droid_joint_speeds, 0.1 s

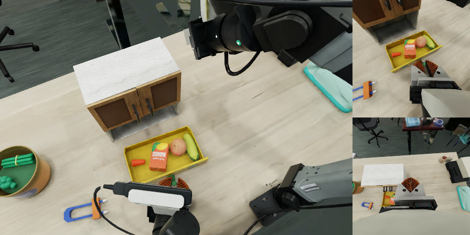R joints 24 82 95 -59 21 20, 372 -154 326, 74 -5 -67, -7 -100 0, 0. L joints -72 70 9 19 -28 -24, 169 11 32, 65 -47 -59, -58 -81 0, 14. Camera 66 58 659, 41 -21 -89, -46 -89 0

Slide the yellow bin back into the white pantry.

[0.00, 0.00, 0.00, 0.00, 0.00, 0.00, 1.00, 0.24, 0.19, 0.08, 0.15, 0.08, 0.13, 1.00]
